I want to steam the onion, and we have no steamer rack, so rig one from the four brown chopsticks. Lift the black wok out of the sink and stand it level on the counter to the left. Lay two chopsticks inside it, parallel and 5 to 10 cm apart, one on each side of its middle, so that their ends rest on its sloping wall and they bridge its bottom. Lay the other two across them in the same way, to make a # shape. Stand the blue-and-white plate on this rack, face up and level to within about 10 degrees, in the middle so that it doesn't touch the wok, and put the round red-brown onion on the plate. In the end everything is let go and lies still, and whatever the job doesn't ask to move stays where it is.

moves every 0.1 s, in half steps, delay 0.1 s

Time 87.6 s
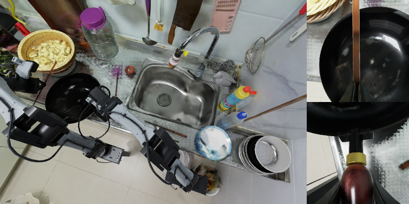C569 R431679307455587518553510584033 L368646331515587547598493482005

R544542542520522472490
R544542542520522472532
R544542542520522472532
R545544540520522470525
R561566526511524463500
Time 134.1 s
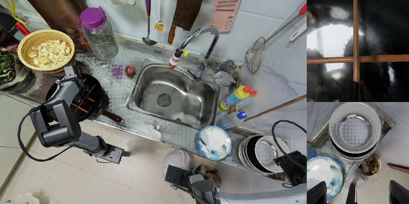C569 R610624243544589514540495408068 L388689338459587527548495588006

hold
L501498502500500500517
L501498502500500500517
L501498502500500500513
hold
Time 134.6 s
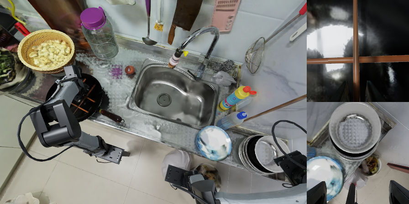C569 R610624243544589514540495408068 L388689338459587527547495588021

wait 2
L499474504507500502500
L500450506516500505500
L506428511521502506500
L515410512525504504500
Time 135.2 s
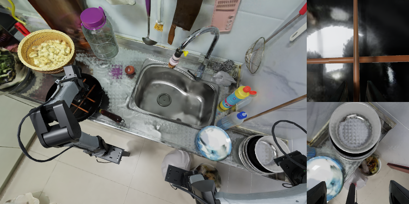C569 R610624243544589514540495408068 L388687338458586529547493588022

L558424516522514497500
L595436525522524491500
L644452528523534480500
L671466521522540472500
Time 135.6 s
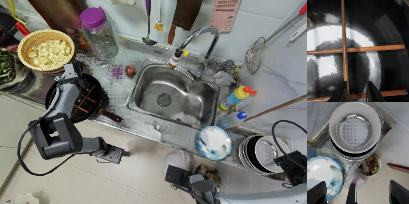C569 R610624243544589514540495408068 L396677339461583539553486584022

L689484505520542466500
L694500486515542463500
L692510470509542463500
L690510464508540461500
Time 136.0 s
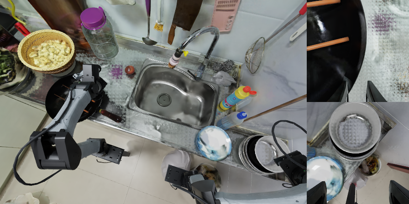C569 R610624243544589514540495408068 L424674342483582554568470567022

L687508455506540460500
L685510447504540461500
L681512436502538461500
L678514426498538463500
